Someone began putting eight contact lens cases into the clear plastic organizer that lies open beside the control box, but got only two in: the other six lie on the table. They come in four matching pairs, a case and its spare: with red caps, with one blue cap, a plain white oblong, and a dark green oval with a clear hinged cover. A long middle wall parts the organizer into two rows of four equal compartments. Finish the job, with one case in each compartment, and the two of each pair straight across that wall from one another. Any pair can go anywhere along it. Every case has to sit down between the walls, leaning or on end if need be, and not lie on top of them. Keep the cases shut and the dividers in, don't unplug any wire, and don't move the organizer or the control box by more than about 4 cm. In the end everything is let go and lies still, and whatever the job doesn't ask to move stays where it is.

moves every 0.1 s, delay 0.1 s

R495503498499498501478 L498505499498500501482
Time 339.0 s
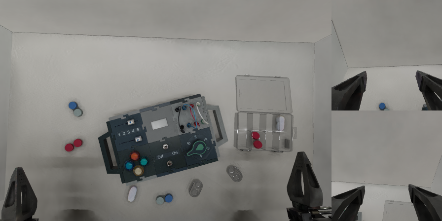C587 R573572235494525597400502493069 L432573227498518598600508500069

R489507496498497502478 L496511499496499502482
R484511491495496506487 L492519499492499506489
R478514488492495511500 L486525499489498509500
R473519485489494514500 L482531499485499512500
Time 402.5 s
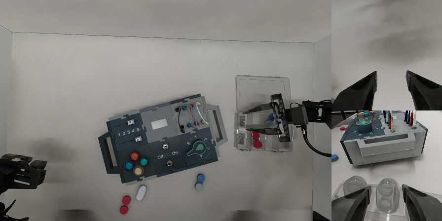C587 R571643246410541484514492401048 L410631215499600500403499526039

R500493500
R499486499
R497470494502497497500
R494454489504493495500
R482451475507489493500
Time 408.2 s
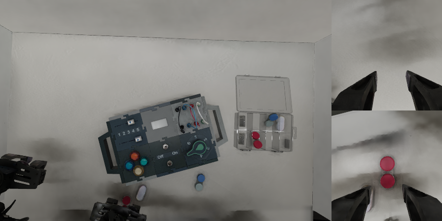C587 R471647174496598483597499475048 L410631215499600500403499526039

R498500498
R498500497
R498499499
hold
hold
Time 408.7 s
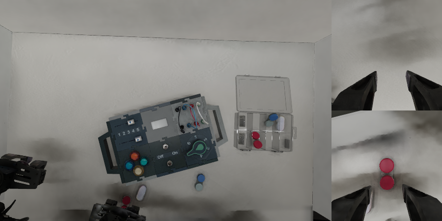C587 R471646174496598483597499475048 L410631215499600500403499526039

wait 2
R500509500
R500518500
R500523500
R500523500
R501514500
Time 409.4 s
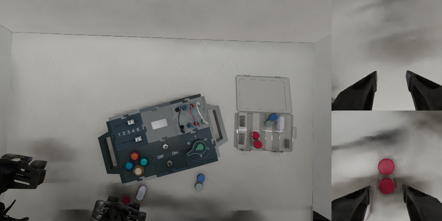C587 R471652174497598483597499475048 L410631215499600500403499526039

R501506499
hold
hold
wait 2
R501501500500499500467
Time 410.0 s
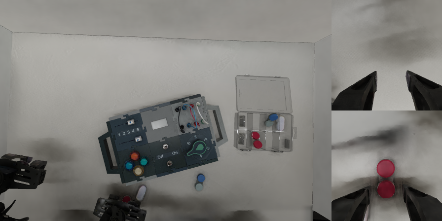C587 R470655174496598483597499475048 L410631215499600500403499526039

R501501501500500500467
R501501500500500500480
R501501500500500500488
R501501500499500500488
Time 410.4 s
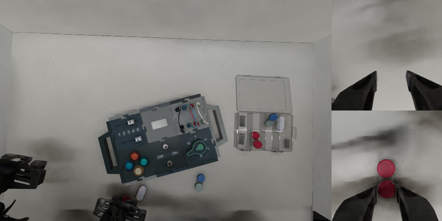C587 R470655174496598483597499475028 L410631215499600500403499526039

R501500500499500500488
R503494500
R504488500500502499490
R511478500499508497490
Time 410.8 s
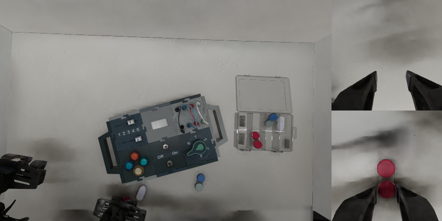C587 R471654173496598482597499475028 L410631215499600500403499526039

R518470501499514496490
R526467503499519495490
R532468505499521494490
R537470507498522493490
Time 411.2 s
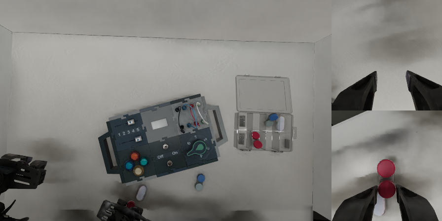C587 R477646173499598481591493459028 L410631215499600500403499526039

R538472508498522493490
R538475509498522493490
R539477509498522493490
R527484505499514495490
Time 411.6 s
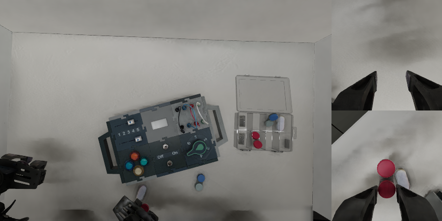C587 R490638176502598478576484437028 L410631215499600500403499526039

R527485506499514495490
R531484507498517493490
R525487506499513495490
R528488509499514495490
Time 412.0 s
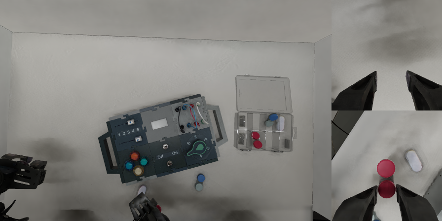C587 R499633178505597476561478424028 L410631215499600500403499526039

R532486509499517494490
R525489506499513495490
R527489509499515495490
R532488508498517493490
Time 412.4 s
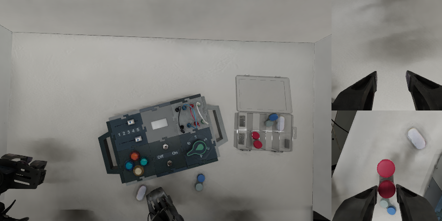C587 R508629181506596474546474415028 L410631215499600500403499526039

R526491508498513495490
R529491509498514494490
R533490509498517493490
R525492507499514494490
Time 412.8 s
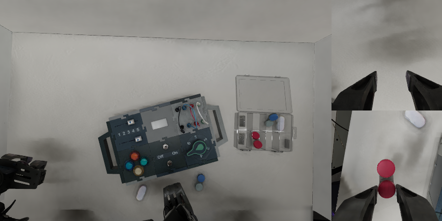C587 R517625184508595471528470409028 L410631215499600500403499526039

R528492509499515494490
R532491510498517493490
R526494508498513494490
R528494510498514494490
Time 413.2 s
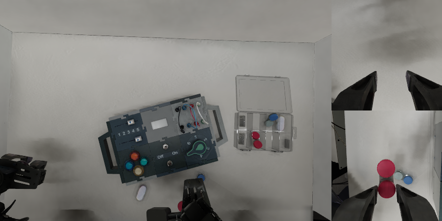C587 R527622187509594468508467406028 L410631215499600500403499526039

R532493510498516493490
R526494508498513494490
R528495511498515493490
R531494512498517492490
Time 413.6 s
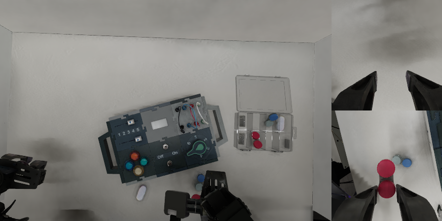C587 R536620191510593465490466407028 L410631215499600500403499526039

R525495510498513494490
R527495512498514494490
R529495515498516493490
R536494521498521491490
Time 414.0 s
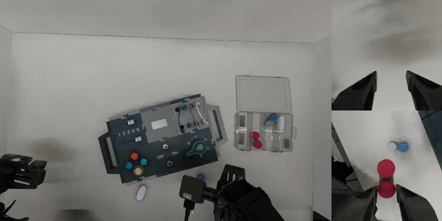C587 R545619194511591461471465411028 L410631215499600500403499526039

R538495524498522491490
R537497524497522490490
R536499525497521490490
R535500526497521490490
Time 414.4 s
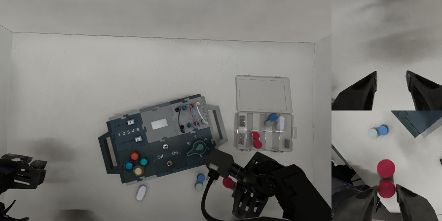C587 R557617202510589455445467423028 L410631215499600500403499526039

R535501527497521490490
R534503529497521490490
R534504530496521490490
R531507531496521490490
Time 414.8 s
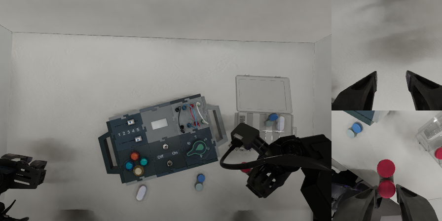C587 R569618211508586450424473441028 L410631215499600500403499526039

R530509532496521490490
R527511533496520489490
R525512534496520489490
R522515534496520490490
